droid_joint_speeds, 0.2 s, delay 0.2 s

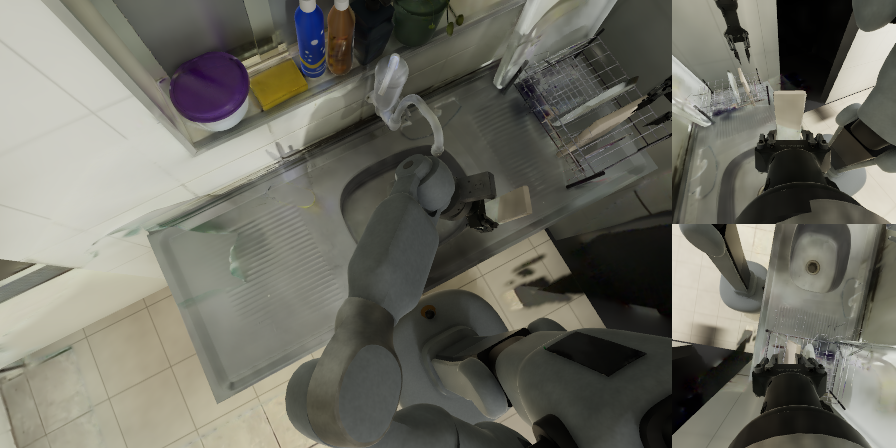R joints -84 -54 17 90 50 23 -62, 399 -484 284, 2 7 -100, 98 17 3, 37. L joints 125 58 -79 -98 -79 2 54, 365 -67 276, -29 -65 -70, -91 41 0, 58. Camera 362 340 1076, 17 -10 -98, -46 -89 1

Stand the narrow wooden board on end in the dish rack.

[0.37, -0.24, 0.25, 0.34, 0.15, 0.05, -0.16, 0.63, 0.00, 0.00, 0.00, 0.00, 0.00, 0.00, 0.00, 0.83]
